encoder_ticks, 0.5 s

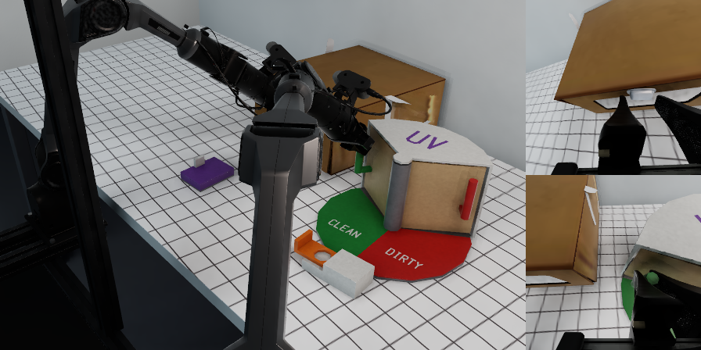R joints 47 134 -124 -39 58 64, 486 33 121, 69 -6 -72, -8 -100 2, 15. L joints -15 106 -64 79 19 -72, 489 271 120, 77 18 -62, -3 -95 -31, 46. Camera -207 -587 626, 51 68 -53, 80 -60 0
2579,3573,637,1609,2705,2779,15,1873,3255,1323,2945,2260,1229,46

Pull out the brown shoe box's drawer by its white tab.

2587,3433,894,1603,2541,2748,11,1873,3255,1323,2945,2260,1229,47
